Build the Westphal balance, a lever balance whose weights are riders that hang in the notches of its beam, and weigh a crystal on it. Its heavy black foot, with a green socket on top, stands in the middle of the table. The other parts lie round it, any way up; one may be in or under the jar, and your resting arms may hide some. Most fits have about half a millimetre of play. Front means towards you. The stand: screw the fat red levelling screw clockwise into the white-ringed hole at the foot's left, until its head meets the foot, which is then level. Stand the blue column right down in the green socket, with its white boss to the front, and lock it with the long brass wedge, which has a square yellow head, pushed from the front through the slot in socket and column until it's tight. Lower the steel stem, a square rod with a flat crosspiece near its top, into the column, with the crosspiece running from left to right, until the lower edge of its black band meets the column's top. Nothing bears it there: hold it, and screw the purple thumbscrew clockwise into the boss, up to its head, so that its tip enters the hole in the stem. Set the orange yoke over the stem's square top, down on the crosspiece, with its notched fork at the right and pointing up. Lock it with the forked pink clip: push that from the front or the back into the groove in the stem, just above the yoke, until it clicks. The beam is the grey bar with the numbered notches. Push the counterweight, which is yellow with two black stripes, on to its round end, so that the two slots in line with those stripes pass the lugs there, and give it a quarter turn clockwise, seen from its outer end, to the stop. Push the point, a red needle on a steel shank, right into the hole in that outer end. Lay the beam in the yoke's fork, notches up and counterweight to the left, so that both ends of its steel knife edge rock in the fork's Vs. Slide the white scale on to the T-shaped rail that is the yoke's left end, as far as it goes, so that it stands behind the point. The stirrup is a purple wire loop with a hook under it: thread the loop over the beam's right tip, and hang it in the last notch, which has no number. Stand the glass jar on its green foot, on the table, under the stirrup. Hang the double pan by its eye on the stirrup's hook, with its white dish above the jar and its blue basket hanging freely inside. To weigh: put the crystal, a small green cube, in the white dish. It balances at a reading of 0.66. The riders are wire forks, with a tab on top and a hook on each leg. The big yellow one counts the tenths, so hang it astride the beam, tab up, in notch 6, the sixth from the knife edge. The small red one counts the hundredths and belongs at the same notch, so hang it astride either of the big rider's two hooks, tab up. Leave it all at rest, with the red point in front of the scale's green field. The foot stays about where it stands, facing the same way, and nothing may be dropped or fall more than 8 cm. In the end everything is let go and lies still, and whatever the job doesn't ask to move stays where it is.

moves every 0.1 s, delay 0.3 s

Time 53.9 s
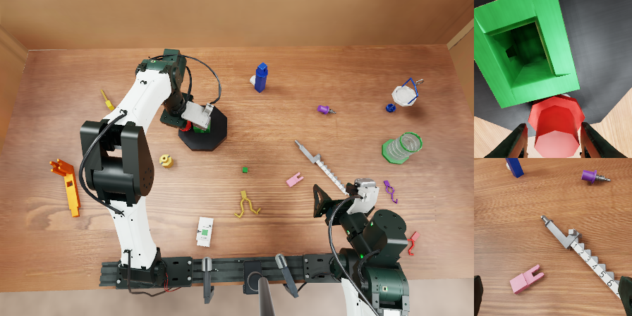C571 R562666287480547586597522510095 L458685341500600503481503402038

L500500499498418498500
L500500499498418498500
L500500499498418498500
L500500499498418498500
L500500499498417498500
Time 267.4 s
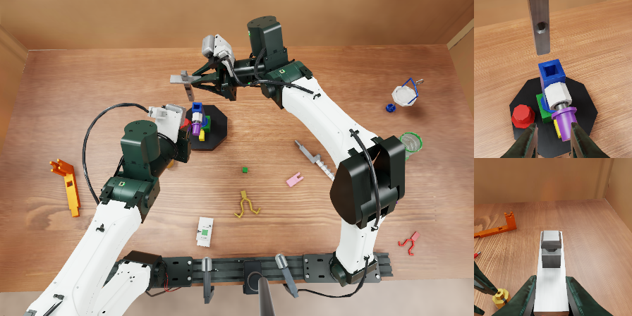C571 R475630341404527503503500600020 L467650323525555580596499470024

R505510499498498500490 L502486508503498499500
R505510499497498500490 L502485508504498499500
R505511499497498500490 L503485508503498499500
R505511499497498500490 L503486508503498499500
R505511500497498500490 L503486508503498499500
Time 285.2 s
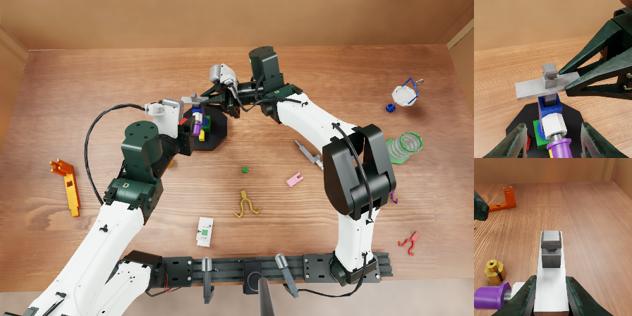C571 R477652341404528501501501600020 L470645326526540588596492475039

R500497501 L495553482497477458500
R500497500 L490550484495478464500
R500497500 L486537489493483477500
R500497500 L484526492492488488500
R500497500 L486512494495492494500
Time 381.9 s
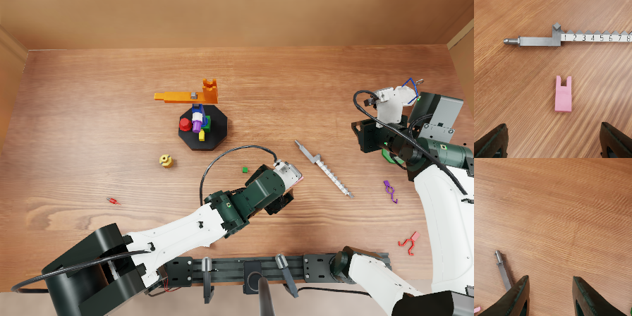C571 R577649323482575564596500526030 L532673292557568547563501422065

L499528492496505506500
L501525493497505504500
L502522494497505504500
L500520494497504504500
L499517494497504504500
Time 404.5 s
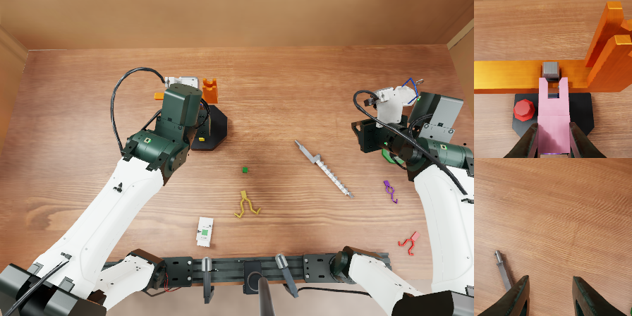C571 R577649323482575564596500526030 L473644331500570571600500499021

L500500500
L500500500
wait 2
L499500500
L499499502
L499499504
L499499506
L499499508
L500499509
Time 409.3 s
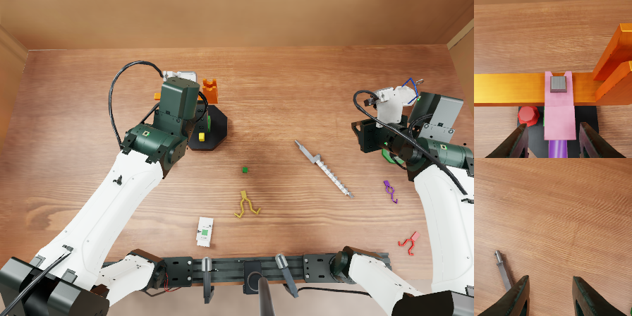C571 R577649323482575564596500526030 L472642332499570571600502500036

L503502499
L503502499
L503502499
L503502499
L503502499
L503501500
L502500501
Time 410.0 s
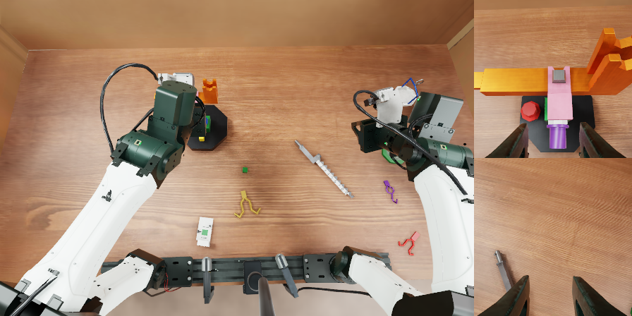C571 R577649323482575564596500526030 L471638329499569573600501500036

hold
L501499502
L501500502
L501499502
L501499502
L501499502
L501499502
L501499502
L501499502
L501498502
L501498501
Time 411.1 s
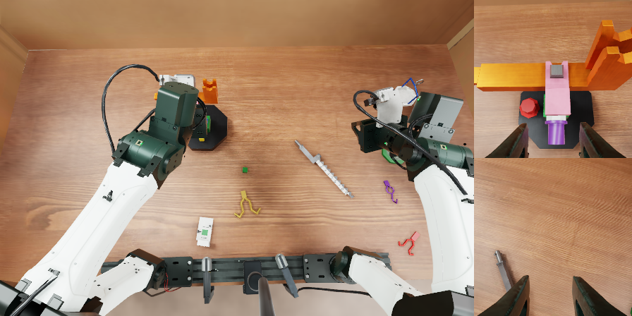C571 R577649323482575564596500526030 L472639328499570572600501500036

L500498501
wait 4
L516491503496501493491
L531484506492501487491
L555480507485502476495
L571482504480501468500
L580500502475499465500
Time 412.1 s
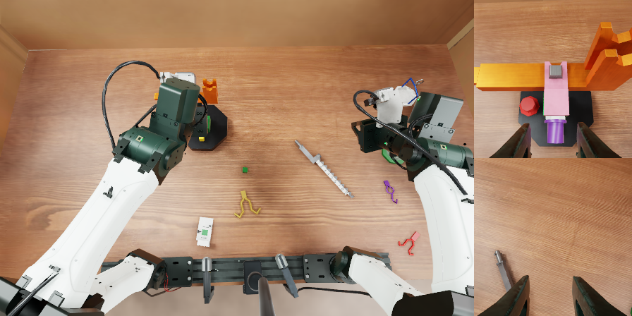C571 R577649323482575564596500526030 L473638329500572569600500501031

L583517499472498464500
L580533493467496466500
L577539488464495469500
L574542484463494472500
L571544482463493474500
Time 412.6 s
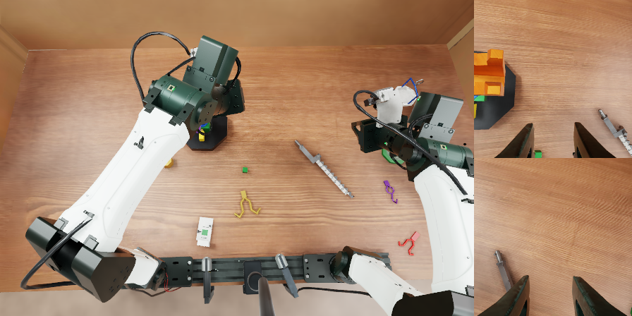C571 R577649323482575564596500526030 L500636333527584548594467505028

L563550482464493478500
L558554484466493481500
L551559483467494484500
L546561480468495486500
L540552481476496489500
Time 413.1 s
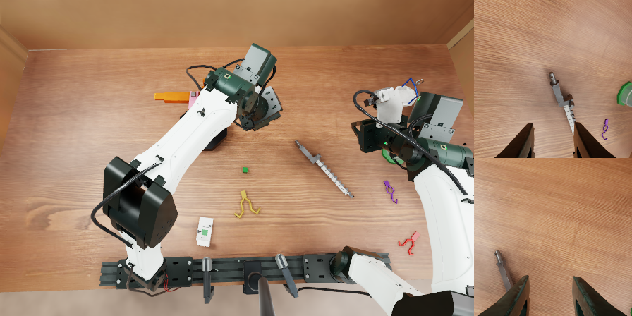C571 R577649323482575564596500526030 L526657330549586514580449532028

L536542483483497492500
L524523486490499495500
L512512489492499497500
L504505494495500498500
L502503497497500498500
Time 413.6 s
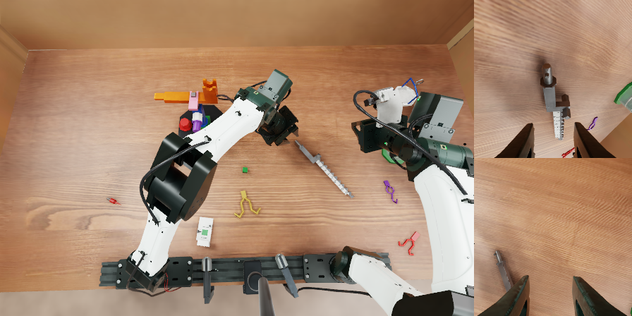C571 R577649323482575564596500526030 L543679326560580494571451551028

L502503497497500498500
L502503497497500498500
L502503497497501498500
L502503497498501498500
L502503498498501498500
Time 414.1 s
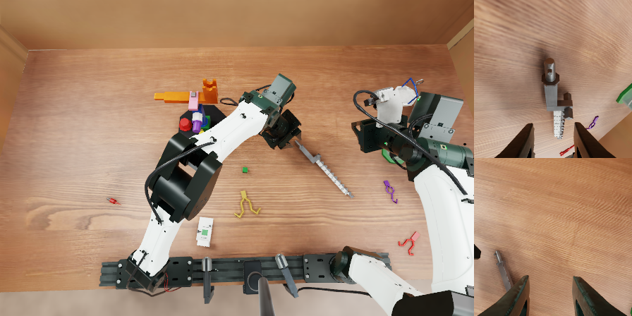C571 R577649323482575564596500526030 L544681324560579491570453553028

L501503497498501498500
L502503497498501498500
L502503497498501498500
L501503497498501498500
L501504497498501498500
L502503497498501498500
L501504497498501498500
L501503497498501498500
L501503497498501498500
L501504497498501498500
L501504497498501498500
L501504497497501498500
L501504497497501498500
L501504497497501498500
L501504497498501498500
L501504497498501498500
L500504498
L500504497
L500505498
L500505498
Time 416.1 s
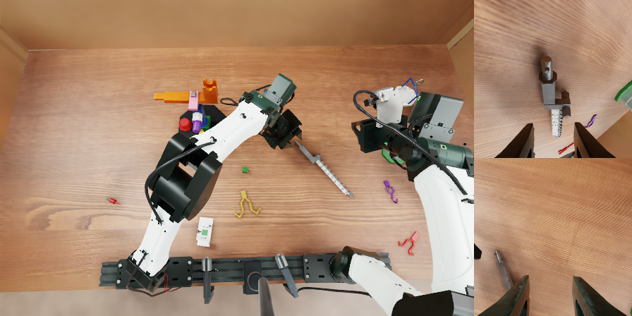C571 R577649323482575564596500526030 L545680324561579491570452553028

L500505498
L499505498
L500505498
L499505497
L499505497
L498505498
L498505498
L498505498
L498505497
L498505497
L498505498
L498505498
L499505498
L499505497
L498505498
L498505498
L498505498
L502509497
L505513498
L506515497
L506513496
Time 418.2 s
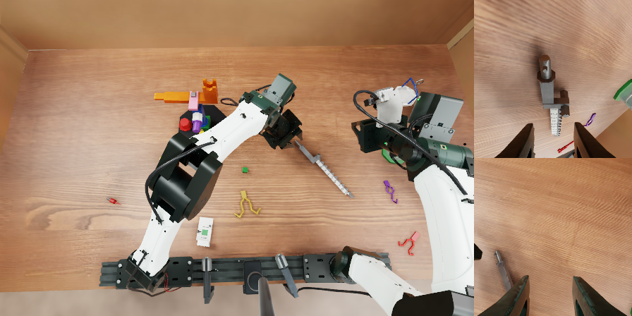C571 R577649323482575564596500526030 L545680324562578491569451553028

L507509496
L508507497
L508507497
L508508497
L507506498
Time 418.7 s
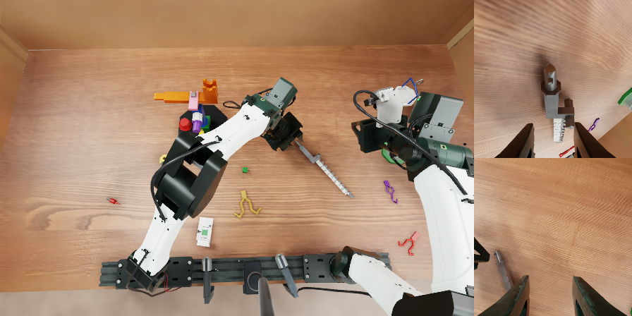C571 R577649323482575564596500526030 L547684324562578490569452554028

L505504499
L504502500
L503501500
L503500500
L503501499
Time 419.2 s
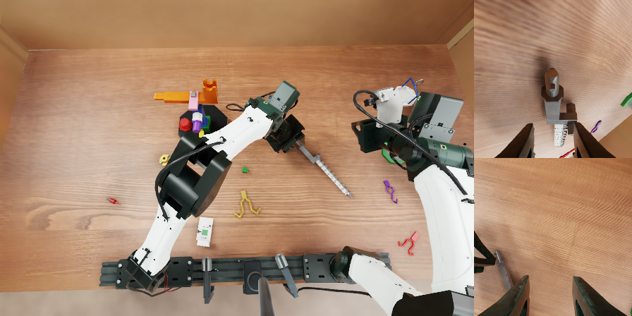C571 R577649323482575564596500526030 L548687323562578489570452554028

L503501499
L502501499
L502501499
L502501499
L502501499
L502501499
L502501499
L502501499
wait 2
L504505500
L507509499
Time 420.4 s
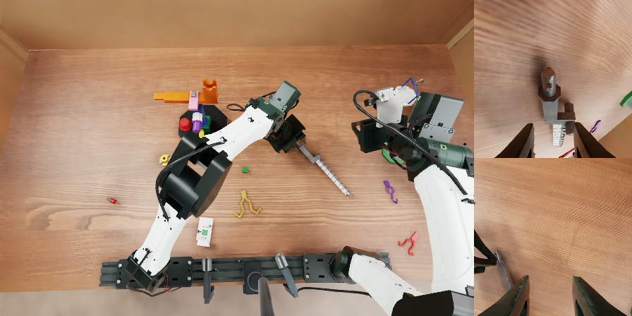C571 R577649323482575564596500526030 L549686323562578490569452554028

L508511499
L507510498
L506508500
L506506501
L506506502
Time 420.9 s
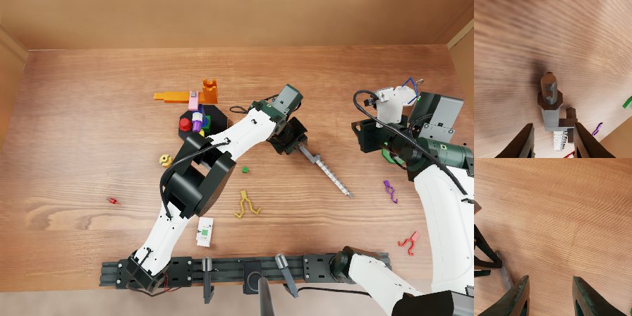C571 R577649323482575564596500526030 L551689323562578489570452553028

L505507501
L504506501
L502504501
L501501502
L501500502
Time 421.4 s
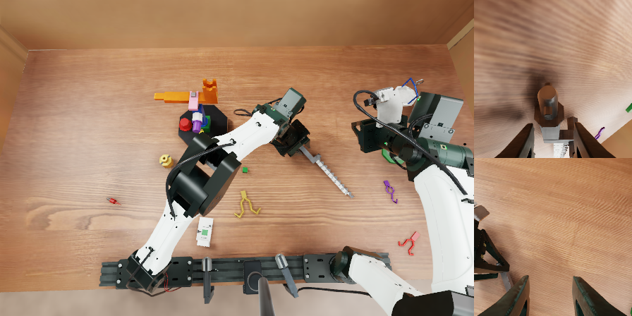C571 R577649323482575564596500526030 L554692322562578489569452553028

L500500502
hold
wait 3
L500500501500500501478
L500500501500500500478
L500500501500500500491
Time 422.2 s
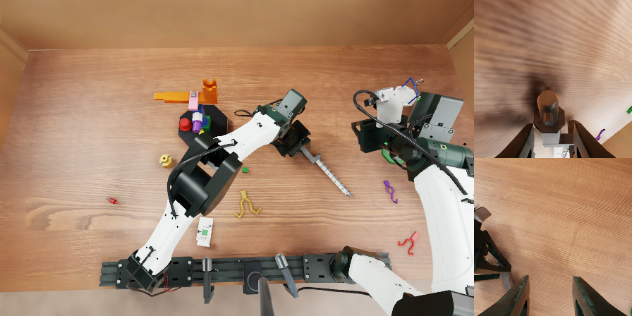C571 R577649323482575564596500526030 L554693322562578489569452554028

L499500500500500500493
L499500500500500500493
L499500500499500500493
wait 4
R492491494502493494511 L499485500
R484483488504487488511 L499471500
R474473479509477479506 L493449503499498496490
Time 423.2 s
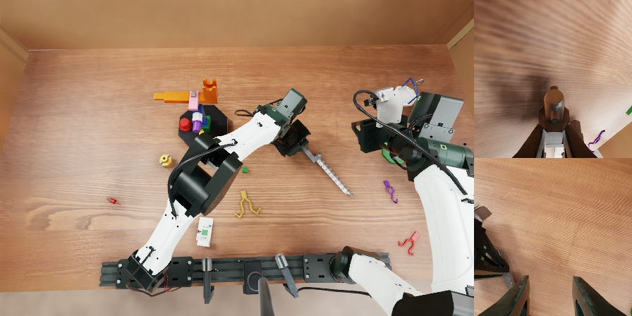C571 R577649323482575564596500526030 L554693323562578490569452554014

R468465474514470472500 L488429507500495491490
R467477469516467468500 L481409507499492486490
R469493467515466466500 L475394509499490482490
R476512470511471468500 L473403505497490483490
R483518476510475471500 L475421499495492486490
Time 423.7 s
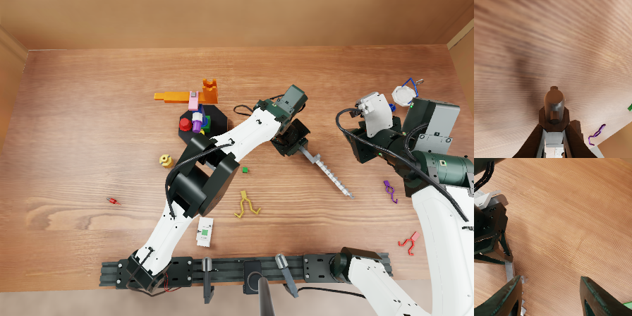C571 R568641316481573566586480547040 L552686321561578487569456557014

R493514487507485480500 L484452492494496491490
R499508494504492487500 L491474490495499494490
R502504499502497493500 L494484491497500496490
R501504499500498496500 L494485491498500497490
R501504499500499497500 L494485493499500497490
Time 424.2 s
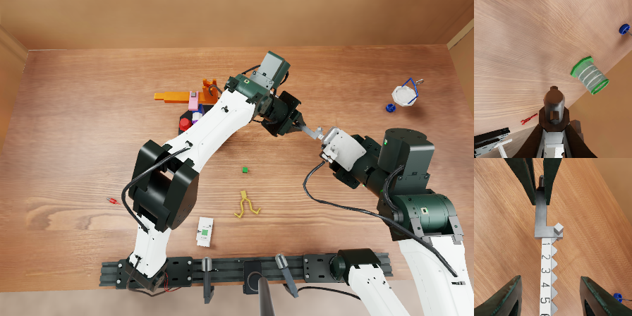C571 R559642306479568570555449566040 L544658326573568494554447565014

R500504499 L495484493499500497490
R500504499 L495484493500500497490
R500504499 L495484493500500497490
R500504499 L495484493500501497490
R500504499 L495483493500501496490
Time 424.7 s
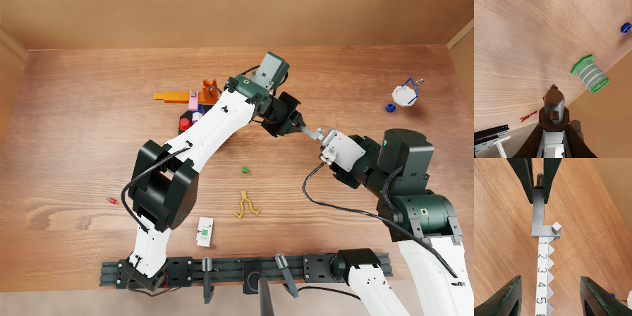C571 R559642306481568570552446566040 L544658326573568493554448566014

R500503499 L495482494500501496490
R500503499 L495483494500500496490
R500503499 L495483494500500497490
L495483494500500497490
L495482495501501496490
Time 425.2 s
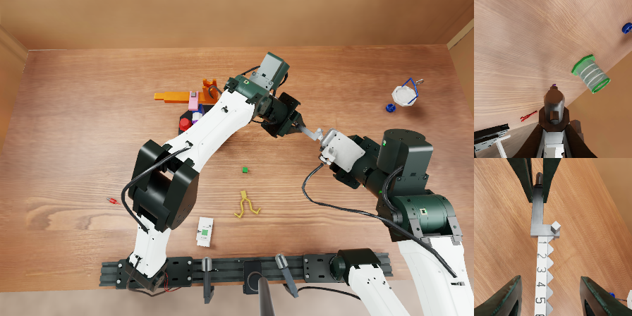C571 R559643306481569570552446566040 L544659325573568493554449567014

L495482495501501496490
L495482495501500496490
L495482495501500497490
L495482495501500497490
L495481495501500496490
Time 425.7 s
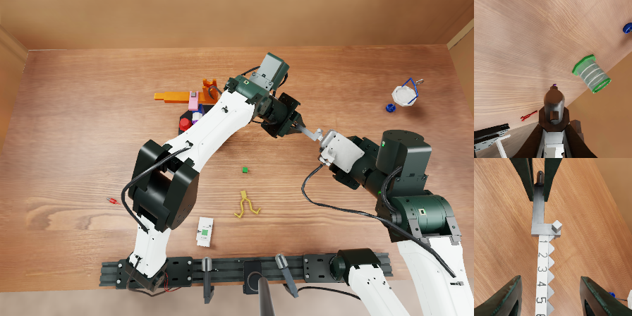C571 R559643306481569570551446567040 L544659325573568492554449567014

L495481495501500496490
L495481495501501496490
L495481495502501496490
L496480496502501496490
L496481495501500496490
L496480496501500496490
L496484496501500497490
L497486497
L498489497501500498490
L498492498
L499495499501500499490
L499495499
L498495499
L498495500
L498495500
L498495500
L498495500
L498495499
L499495499
L499495498
L499495498
L499495498
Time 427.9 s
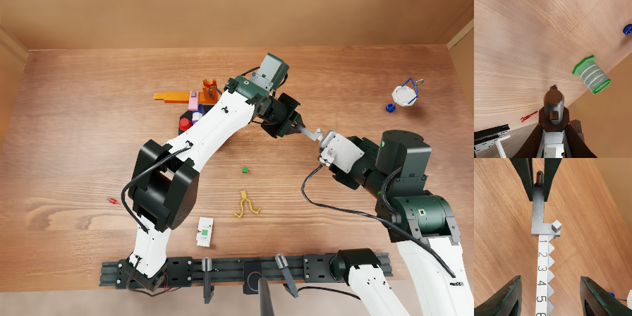C571 R559643306481569570551446567040 L544659325573568493554449567014

L499495498
L499495498
L499495498
L499496498
L499496498
L499495498
L499494498
L499494498
L499494498
L500493499
L500493499
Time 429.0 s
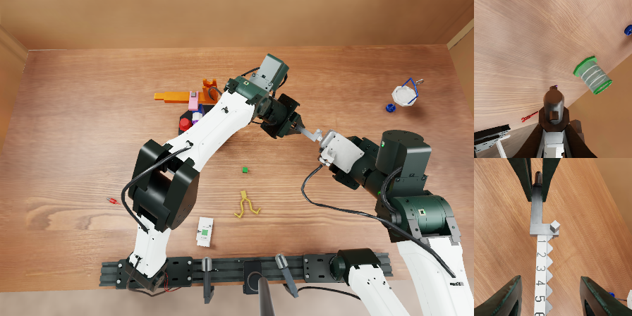C571 R559643306481569570551446567040 L544660325573568492554450567014

L500493499
L500492499
L500492499
L500493499
L499490498
L499487498
L498485497501501497490
L498482497501501497490
L497480496501501496490
L496480497502500496490
L496483497501500497490
L497486499
L497489500
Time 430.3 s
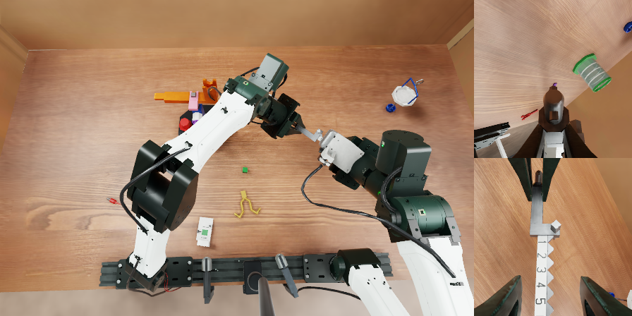C571 R559643306481569570551446567040 L544659324574567492554449567014

L498490500
L498490500
L498490500
L498490499
L498490500
L498490500
L498490500
L498491500
L498490499
L499491499
L499493499
L499495499
L499495500
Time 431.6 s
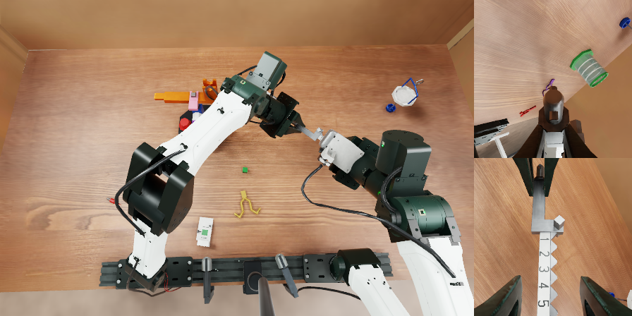C571 R559643306481569570551446567040 L543656324575566492553448567013

L499496499
L499496500
L499495500
L499495499
L499496500
L499495500
L499495500
L499495500
L499495500
L499495500
L499495500
L500496500
L500497500
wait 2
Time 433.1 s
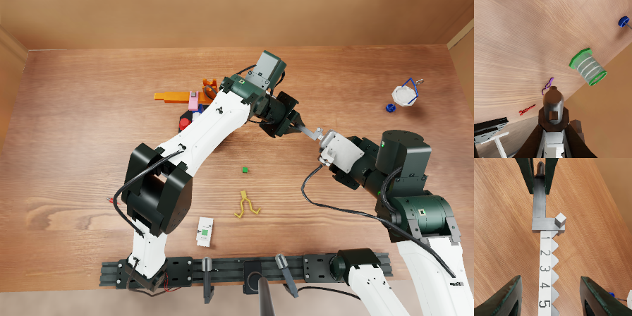C571 R559643306481569570551446567040 L543655324575566493553447567014

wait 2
R499503503
R499505505
R500508505498501500500
R500510505497501500500
R500510506497501500500
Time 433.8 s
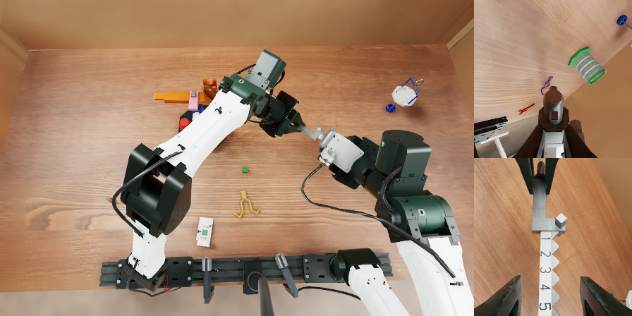C571 R559643306481568571551445566040 L543654324575565493552447567014

R500510507497502500500
R501508505497502500500
R501506502
R502504501
R502503501
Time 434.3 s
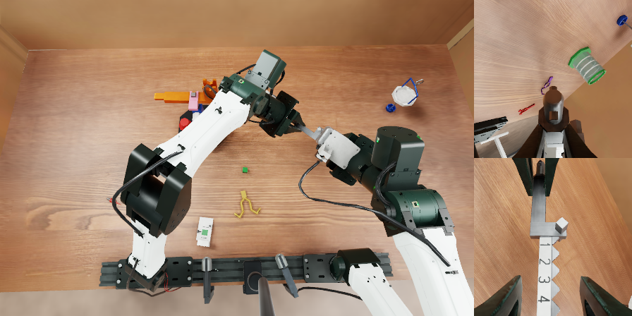C571 R559645308481569570551446567040 L543654324575565493552447567014

R501503501
R501503501
R501503501
R501503501
R501503501
R501502501
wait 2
R500503503
R499507507
